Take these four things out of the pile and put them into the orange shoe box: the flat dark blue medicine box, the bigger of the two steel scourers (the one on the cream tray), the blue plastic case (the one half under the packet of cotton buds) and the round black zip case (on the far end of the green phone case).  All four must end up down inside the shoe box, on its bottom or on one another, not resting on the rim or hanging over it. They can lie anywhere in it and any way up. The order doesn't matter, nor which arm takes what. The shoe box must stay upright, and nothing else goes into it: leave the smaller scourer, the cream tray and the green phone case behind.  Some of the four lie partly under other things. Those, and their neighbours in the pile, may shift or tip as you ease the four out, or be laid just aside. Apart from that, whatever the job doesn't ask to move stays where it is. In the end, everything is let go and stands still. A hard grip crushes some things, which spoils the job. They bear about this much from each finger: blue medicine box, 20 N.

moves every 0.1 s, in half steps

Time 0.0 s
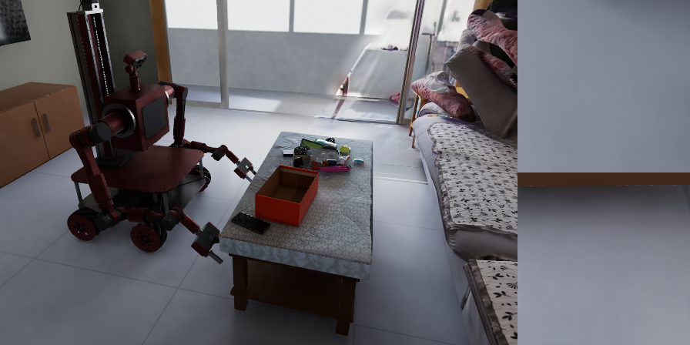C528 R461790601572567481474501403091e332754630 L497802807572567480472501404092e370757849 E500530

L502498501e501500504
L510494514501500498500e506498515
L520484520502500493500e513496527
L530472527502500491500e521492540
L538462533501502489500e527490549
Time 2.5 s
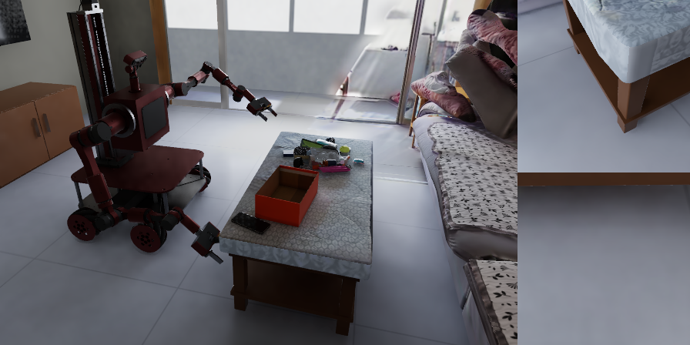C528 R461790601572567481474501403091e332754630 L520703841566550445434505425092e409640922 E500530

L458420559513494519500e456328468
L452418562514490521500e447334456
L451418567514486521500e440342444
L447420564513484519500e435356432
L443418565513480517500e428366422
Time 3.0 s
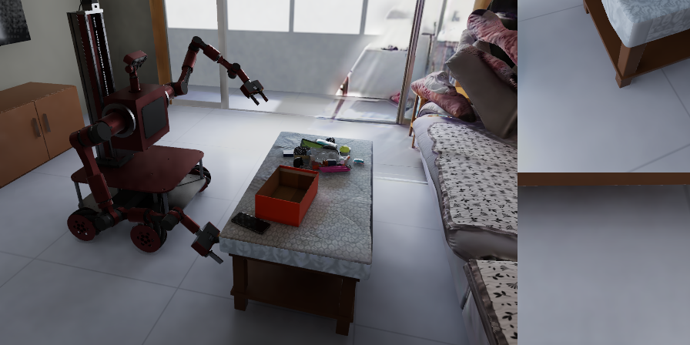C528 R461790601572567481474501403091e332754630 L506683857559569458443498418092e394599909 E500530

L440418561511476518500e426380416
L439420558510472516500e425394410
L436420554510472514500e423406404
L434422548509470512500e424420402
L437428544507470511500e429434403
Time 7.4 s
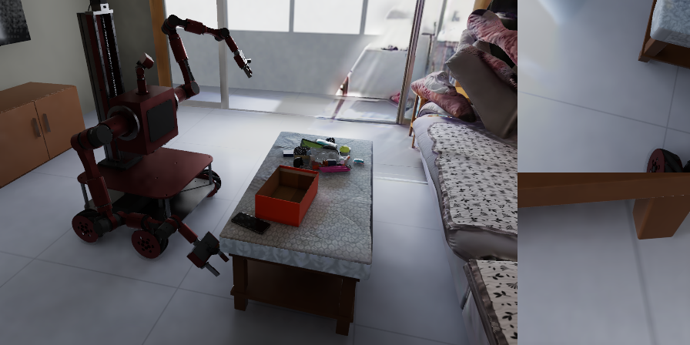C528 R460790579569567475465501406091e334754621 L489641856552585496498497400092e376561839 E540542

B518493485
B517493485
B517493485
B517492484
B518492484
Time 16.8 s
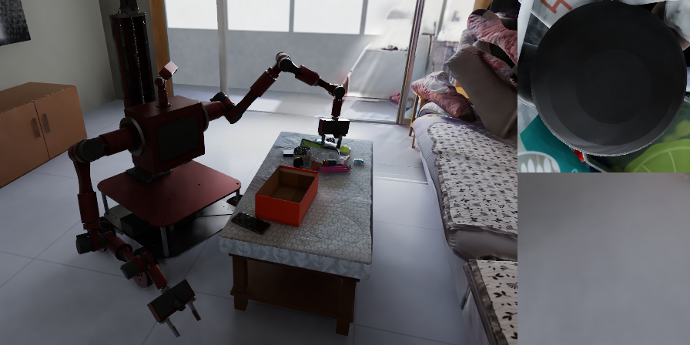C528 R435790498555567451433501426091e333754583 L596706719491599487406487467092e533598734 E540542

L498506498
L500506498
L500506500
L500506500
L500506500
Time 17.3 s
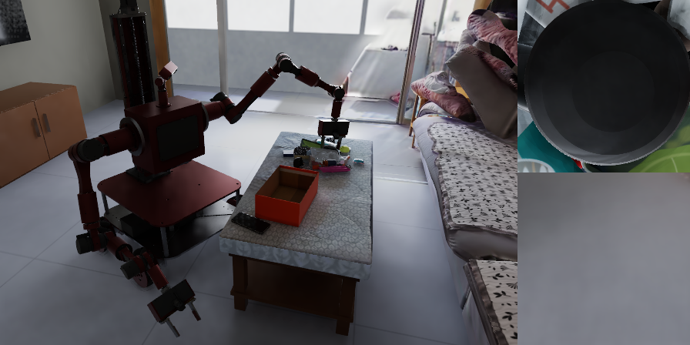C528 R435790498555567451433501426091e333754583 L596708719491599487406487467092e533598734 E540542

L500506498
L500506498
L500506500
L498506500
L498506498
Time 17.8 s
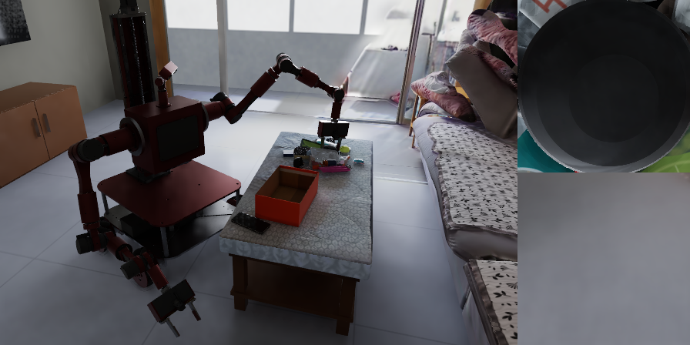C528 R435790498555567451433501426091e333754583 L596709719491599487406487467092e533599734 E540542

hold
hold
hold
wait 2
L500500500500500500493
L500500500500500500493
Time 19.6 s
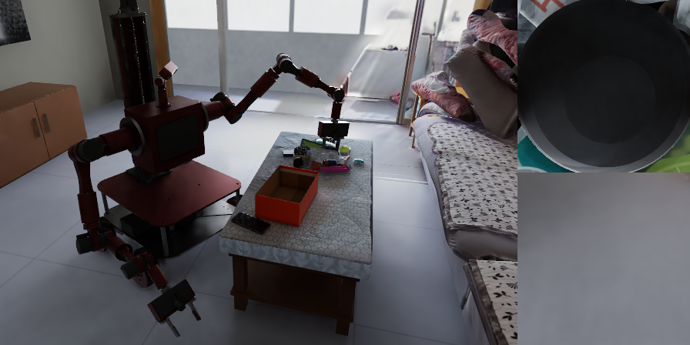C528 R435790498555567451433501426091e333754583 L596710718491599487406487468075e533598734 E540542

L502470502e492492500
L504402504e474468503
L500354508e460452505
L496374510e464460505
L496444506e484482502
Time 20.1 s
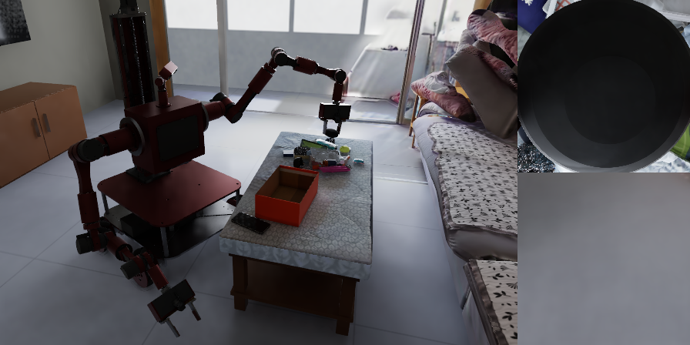C528 R435790498555567451433501426091e333754583 L595685720491599487406487468075e527591734 E540542

L500490500
hold
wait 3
L504492482502500498490e496500486
L510474428502502490490e485498456
L513454354502506482490e468498419
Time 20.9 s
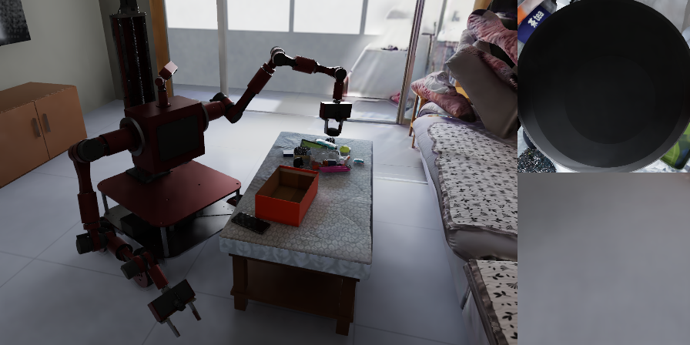C528 R435790498555567451433501426091e333754583 L597681709495599488406492468075e523591728 E540542

L499442282501510478490e451504385
L462450229498514478490e437514365
L411468188494518480490e419524354
L357496177492522486490e409538354
L404508316496514494490e446528417
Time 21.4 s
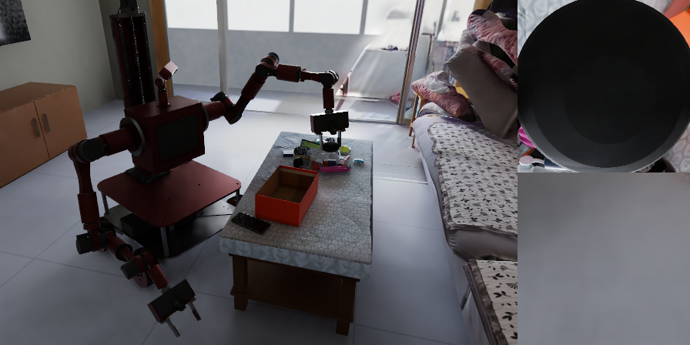C528 R435790498555567451433501426091e333754583 L578672636510598483402506481075e506596694 E540542

L378524333496514500490e444534425
L307540278492518504490e421550404
L362534358496516504490e444534437
L375536395496512504490e453532453
L348542384496510508490e444536450
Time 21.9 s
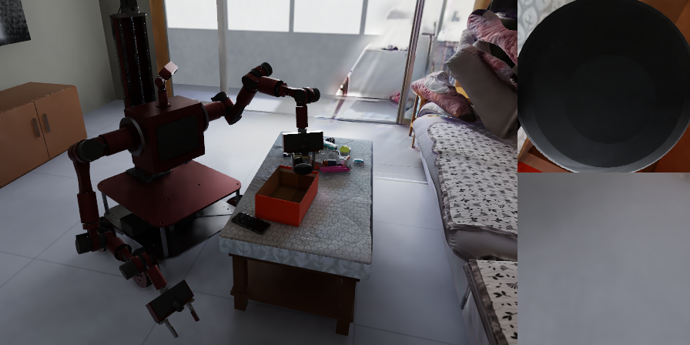C528 R434791498555567451433501426091e332754583 L541680595504597477400502492075e493604677 E540542

L382534419498510508490e461530463
L455518473e486512486
L494502496
hold
hold
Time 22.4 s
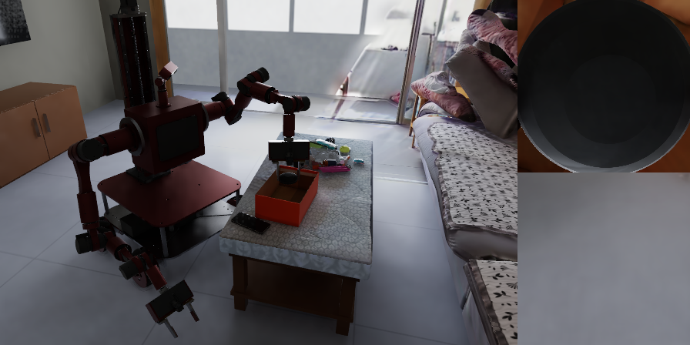C528 R434790498555567450432501426091e332754583 L530683588501597476400499495075e488609672 E540542

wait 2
L502558498506500500490e499532480
L502664498518500499490e498596446
L496682504520500501490e496610442
L492592504510500502490e495556472
L496522500
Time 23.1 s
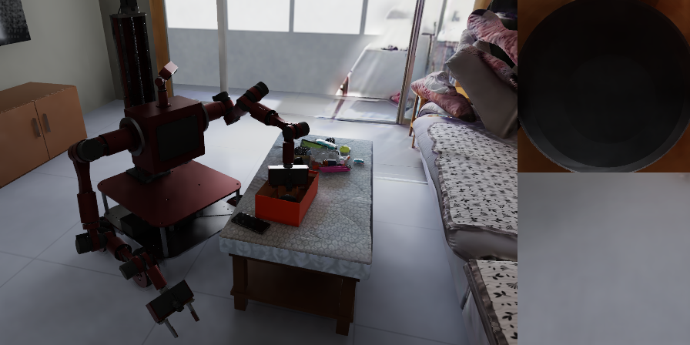C528 R434790498555567450433501426091e333754583 L529711589500599487400500495075e487624664 E540542

hold
hold
hold
L500500500500500500518
L500500500500500500518
L500500500500500500505
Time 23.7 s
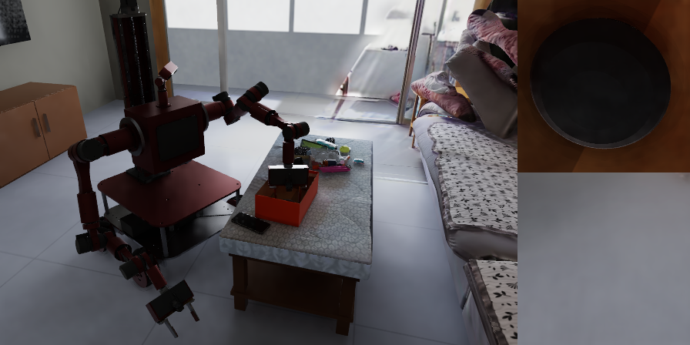C528 R434790498555567450433501426091e332754583 L530711589500599487400500495092e487624664 E540542

hold
hold
hold
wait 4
L502448498494500500500e486472506
L502346498482500499500e459422521
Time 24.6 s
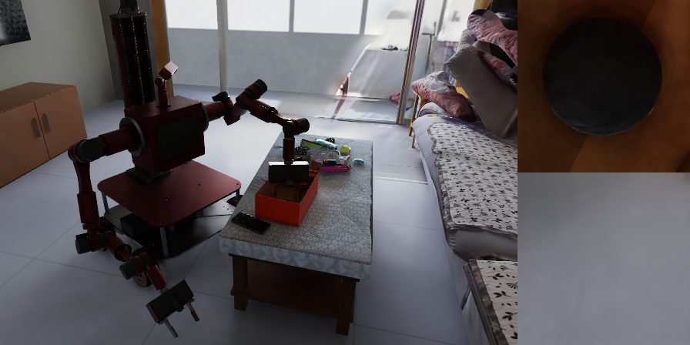C528 R434790498555567450432501426091e332754583 L530701589500599483400499495092e486621664 E540542

L500324498480500499500e451416525
L500408498490500498500e476462513
L500480500
hold
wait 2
L510498508500496500500e500494504
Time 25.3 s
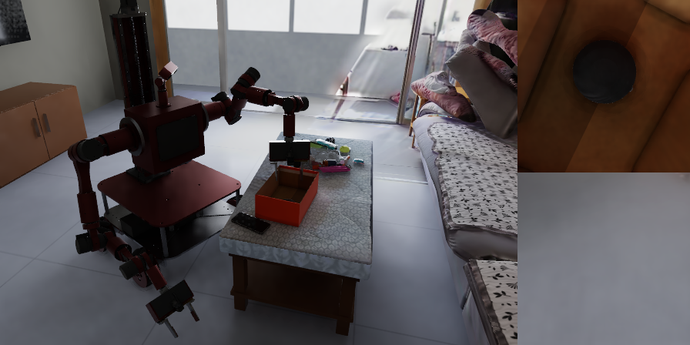C528 R434790498555567450433501426091e332754583 L530684588501597476400500495092e481610668 E540542

L541492529500490496500e506482512
L582482558500480492500e513466524
L613472591500472490500e519454535
L632466624502464488500e523442549
L635464652502460488500e526434561
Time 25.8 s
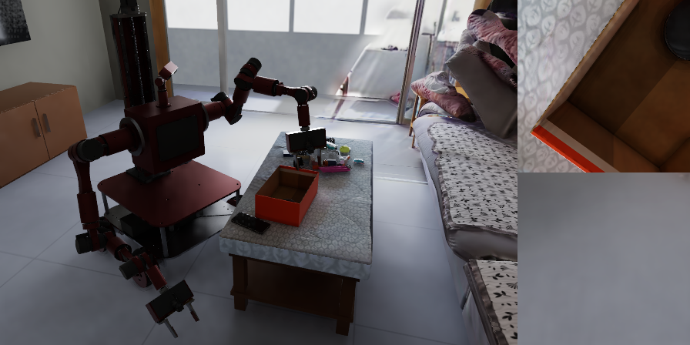C528 R434790498555567450432501426091e332754583 L556678612515597479405508471092e485600677 E540542

L630468682502458490500e526428573
L610476701504458494500e525426583
L580488714504460498500e523426593
L549502717502462500500e515426602
L514518704500466504500e511432608
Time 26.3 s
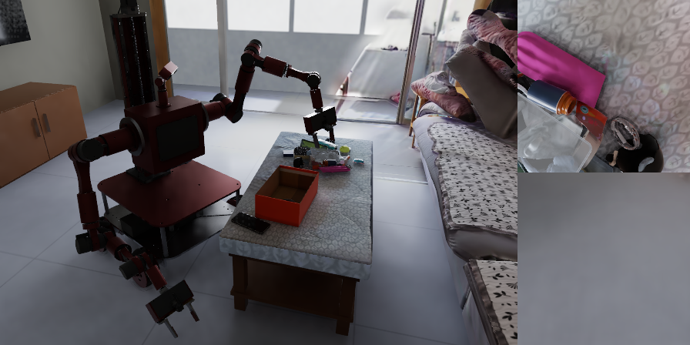C528 R434790498555567450432501426091e332754583 L578676667523597490422513438092e490581700 E540542

L485528681500472506500e507440608
L461538655498480508500e505450606
L442544628496486510500e503458602
L433546598496490512500e503468596
L432540568494494512500e502478582
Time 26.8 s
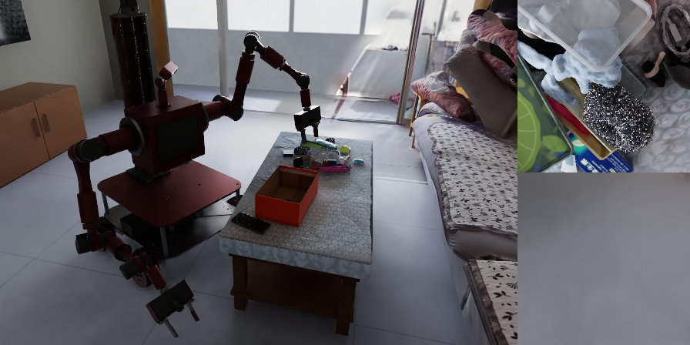C528 R434790498555567450433501426091e333754583 L564688703515599492432504427092e492569726 E540542

L435532546494498510500e500484570
L453522527496498506500e497490548
L472514515e499494528
L490506504e500498512
hold
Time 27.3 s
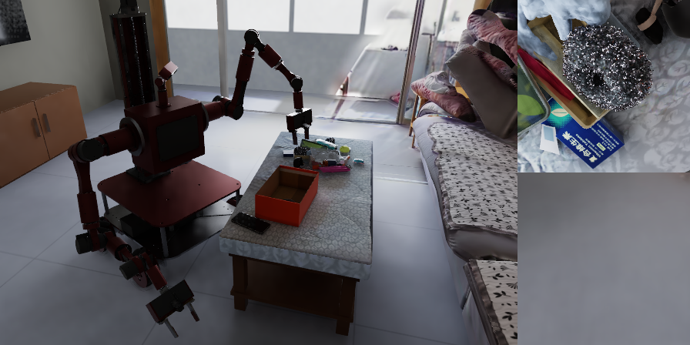C528 R434790498555567451433501426091e333754583 L556692709511599490433500426092e492567736 E540542

hold
hold
hold
L500512500502502504492
L500524500504502506492
L498528500506500506500
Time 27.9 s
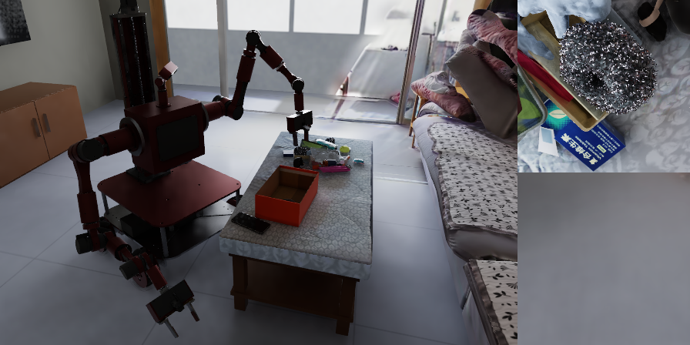C528 R434790498555567451433501426091e333754583 L555695709509599492432500426085e494568734 E540542

L498526500506500506500
L500524500504500506500
L500520500504500506500
L500518500
L500516498
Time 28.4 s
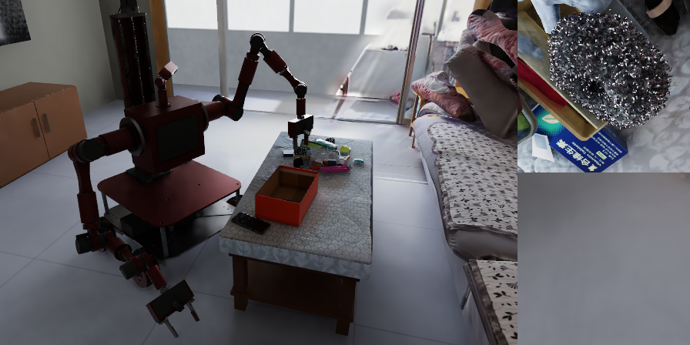C528 R434790498555567451433501426091e333754583 L555701709505600495432500426085e499571730 E540542

L500516498
L500514500
L500514500
L500512498
L500510498
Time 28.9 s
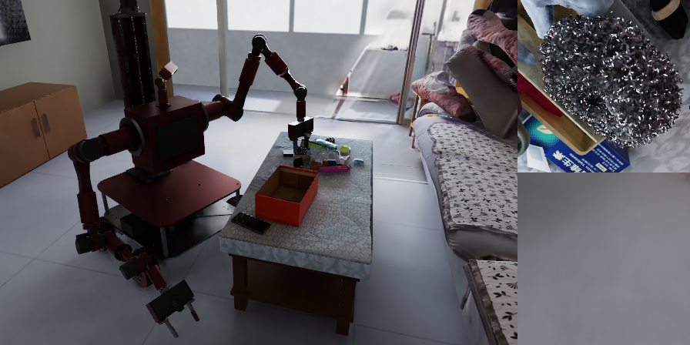C528 R434790498555567451433501426091e333754583 L556704709505600495433500426085e501573730 E540542

L500508500
L500508500
L500508500
L502508500
L502506500
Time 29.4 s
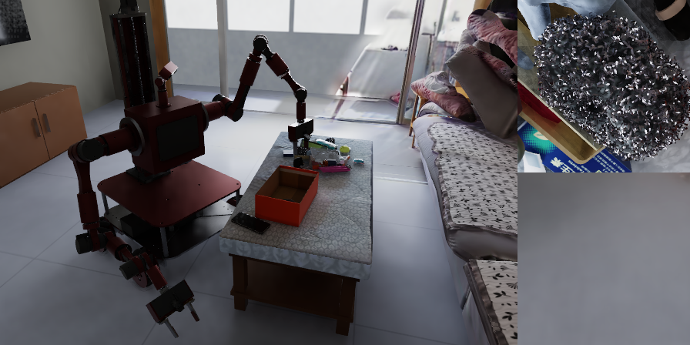C528 R434790498555567451433501426091e333754583 L556706709505600495433500426085e502573730 E540542

L500506498
L500506498
L500506500
L500506500
L500506500
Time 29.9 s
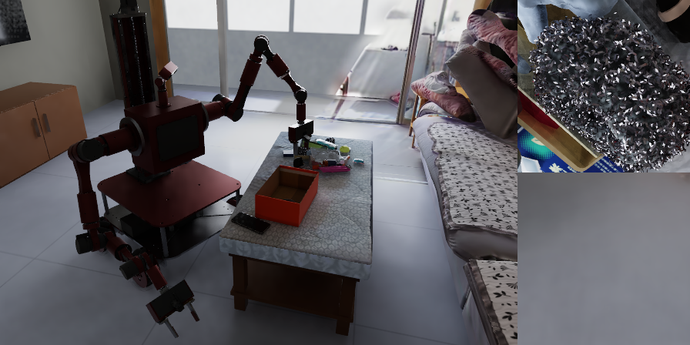C528 R434790498555567451433501426091e333754583 L556707708505600495433500426085e503574729 E540542

L500506500
L500506500
L500506498
L500506498
L500504500
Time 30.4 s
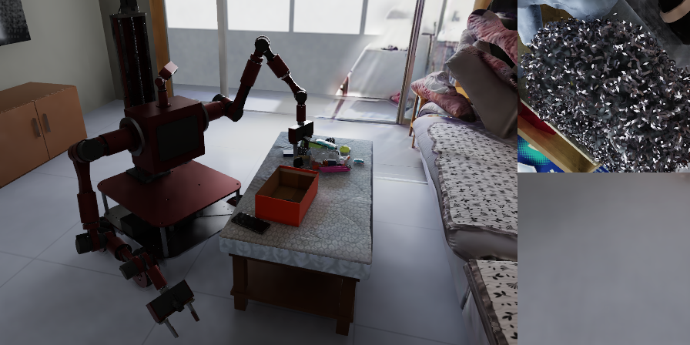C528 R434790498555567451433501426091e333754583 L556709708505600495433500426085e504575729 E540542

hold
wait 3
L500502500500500500495
L500502500500500500495
L500500500500500500490
L500500500500500500490
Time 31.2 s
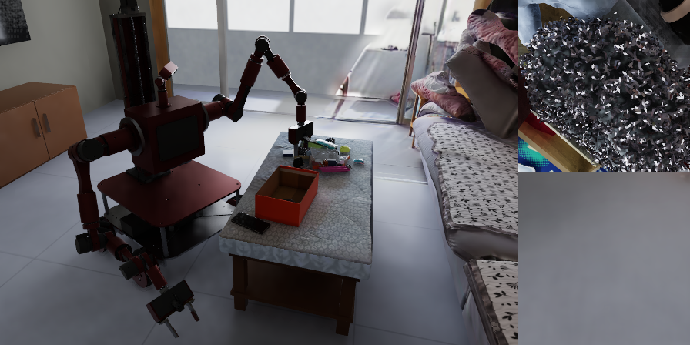C528 R434790498555567451433501426091e333754583 L556709708505600495433500426074e505575729 E540542

L500500500500500500490
L500502500500500500490
L500500500500500500490
L500500500500500500490
L500500500500500500490
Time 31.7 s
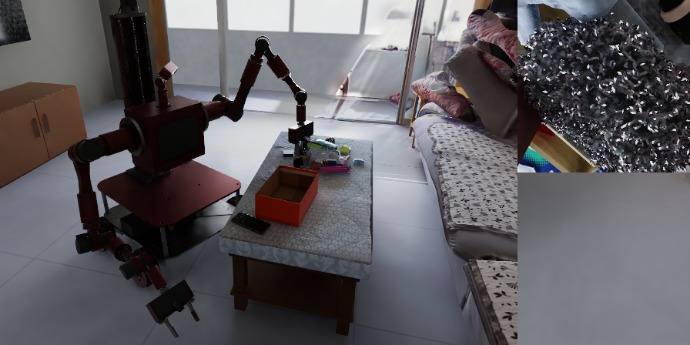C528 R434790498555567451433501426091e333754583 L556709708505600495433500426057e505575729 E540542

L500500500500500500490
L500500500500500500490
L500500500500500500490
L500502500500500500495
L500502500500500500495
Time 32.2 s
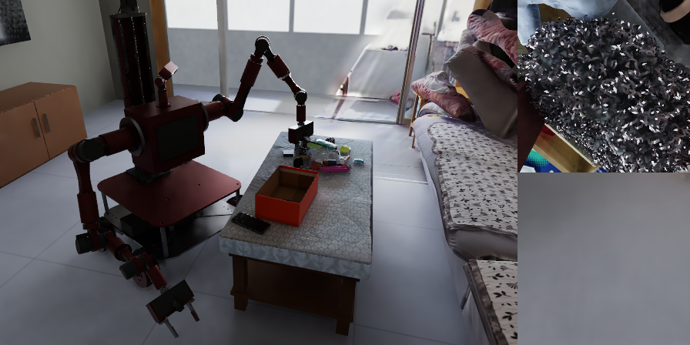C528 R434790498555567451433501426091e333754583 L556709708505600495433500426055e504574729 E540542

L500500500500500500495
L500500500500500500505
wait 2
L500488500e490496500
L502452502e466482497
L502416504e438472492
L498398504e424468488
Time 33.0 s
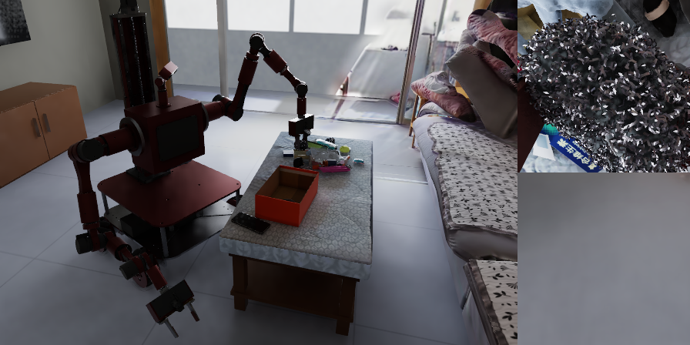C528 R434790498555567451433501426091e333754583 L556697709504600495432499426055e497571729 E540542

L494404504e428474490
L494432502e450484493
L498474500e480494499
L500496500
hold
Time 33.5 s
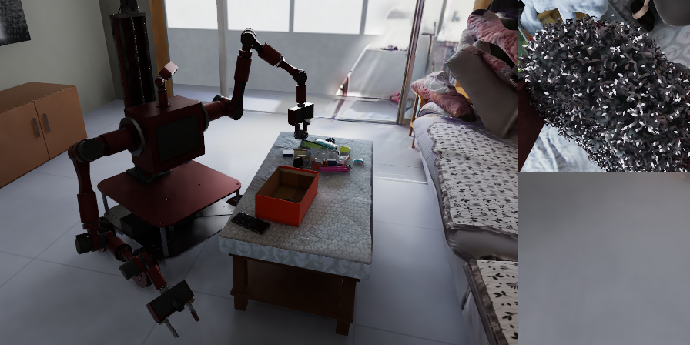C528 R434790498555567451433501426091e333754583 L555685709505600495432499426055e487568726 E540542

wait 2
L506496492500500498500e498502492
L523486471502502494500e497506474
L544472439504506490500e497514452
L553464403504512486500e494524430
L552460363502518484500e492532414
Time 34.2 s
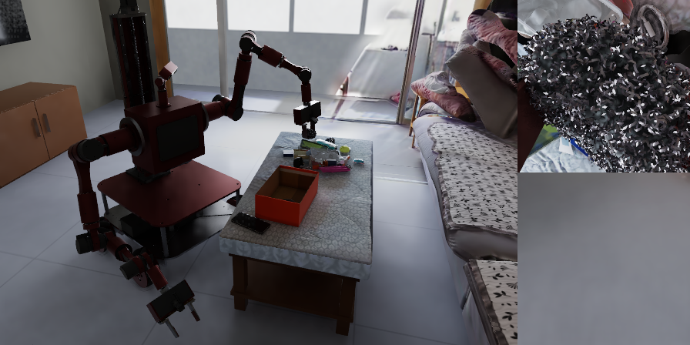C528 R435790498555567451433501426091e333754583 L565678693513599496428507431055e486572715 E540542

L536462323500524484500e490542404
L507474290498530488500e485552398
L470490263496536492500e481562394
L432504256492538496500e478566401
L394518262492540502500e476570409
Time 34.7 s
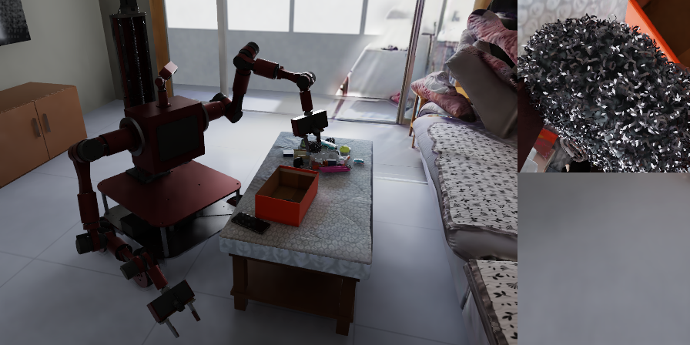C528 R435790498555567451433501426091e333754583 L558673633519597486411511455055e482586690 E540542

L367528281492540506500e476570421
L353532313492538510500e476564433
L363534357494532512500e479556447
L383528399496524510500e483544460
L431518446498514506500e489524478
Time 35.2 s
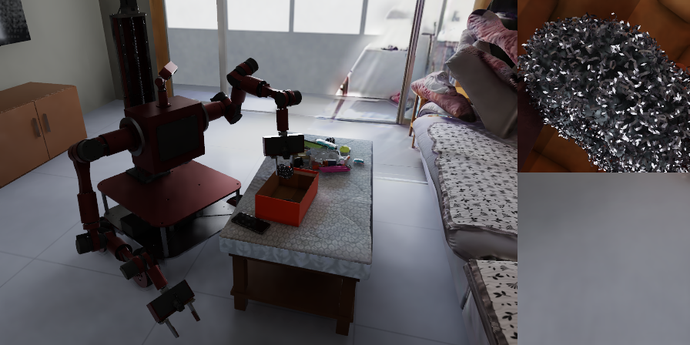C528 R434790498555567451433501426091e333754583 L525680593505597477402501482055e476600675 E540542

L474510481498506504500e496512492
L496502496
hold
hold
hold
L502550500508500500500e508528482
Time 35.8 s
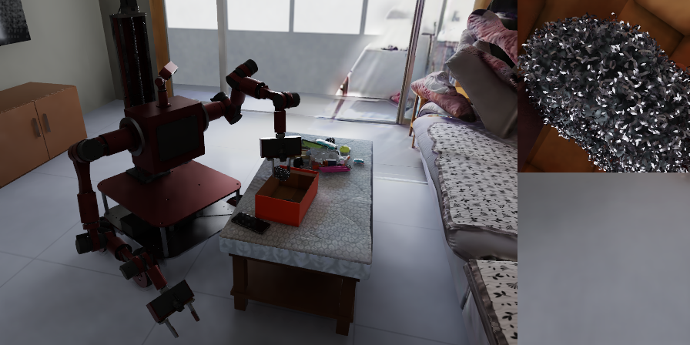C528 R434790498555567451433501426091e333754583 L523682591504597477401500484055e476603673 E540542

L502646500518500502500e521582451
L496670504520500503500e521594449
L494584504510500504500e509548476
L498520500
hold
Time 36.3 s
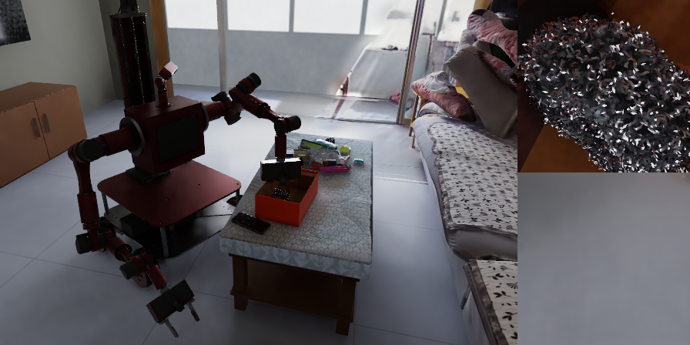C528 R434790498555567451433501426091e333754583 L523705591502599486401500483055e479615666 E540542

hold
hold
L500500500500500500526
L498500500500500500526
L500500500500500500507
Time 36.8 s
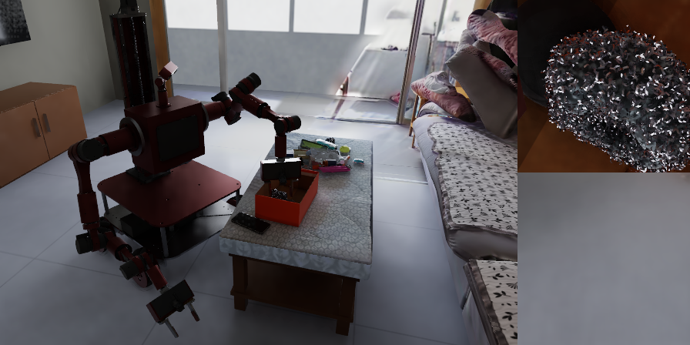C528 R434790498555567451433501426091e333754583 L523705591502599486401500484081e479614666 E540542

hold
hold
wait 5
L502458498494500498500e500470518
L502378498482500496500e501414554
L500360500480500497500e500408562
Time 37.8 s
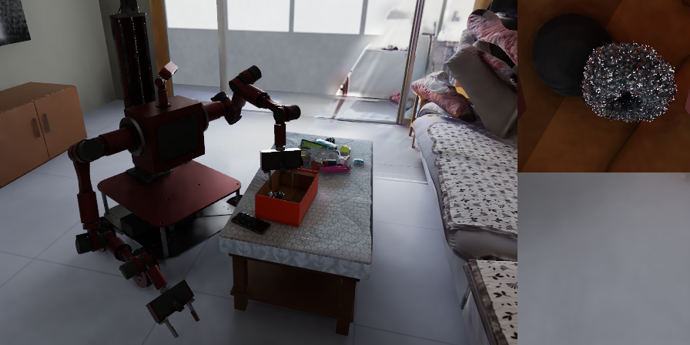C528 R434790498555567451433501426091e333754583 L523690591503598479401500484081e479606671 E540542

L500426500490500498500e501456532
L502484500
hold
hold
hold
L518496510500498498500e504498504
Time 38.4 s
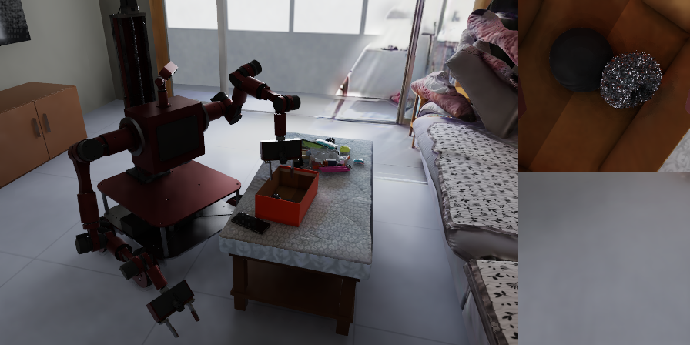C528 R434790498555567451433501426091e333754583 L523684591504597476401500483081e480599676 E540542

L573482540500494492500e516486516
L640464584502488486500e535472535
L696450636503480482500e554458555
L726446691503476480500e564448574
L732450747506474484500e571444594
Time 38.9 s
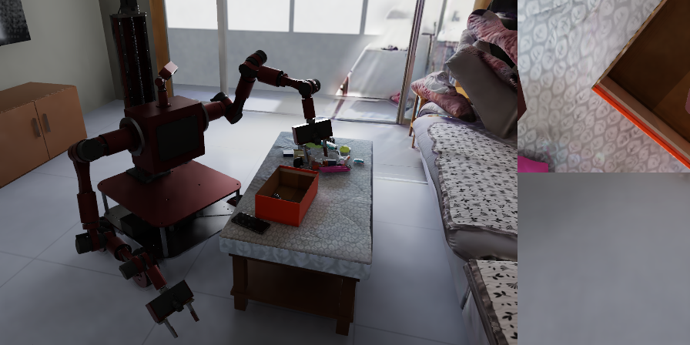C528 R434790498555567450432501426091e332754583 L568674627521596481406515470081e491591688 E540542

L629472656504484492500e544468559
L605486677506482496500e542470567
L635500791510476498500e563460609
L585504700506482500500e544474577
L548522691504484504500e540482577
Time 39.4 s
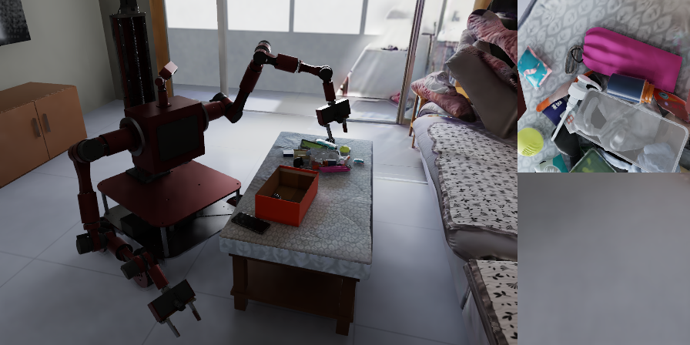C528 R435790498556567451433501426091e333754582 L597672683526596492413520456081e504583711 E540542

L536556787508480512500e555478617
L504582808507478520500e562486634
L460600763503484524500e554496628
L434600708501488524500e543504615
L427590654499492522500e533510595
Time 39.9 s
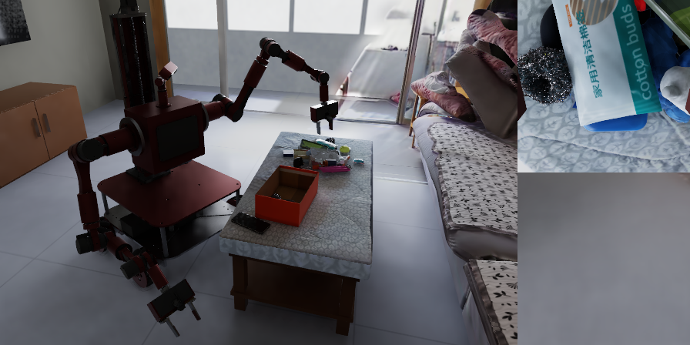C528 R435790498556567451433501426091e333754583 L590695750508600499417506445081e517581739 E540542

L435570604496496516500e524512569
L459542555496498510500e513508540
L486516518e506504516
L498504502
hold
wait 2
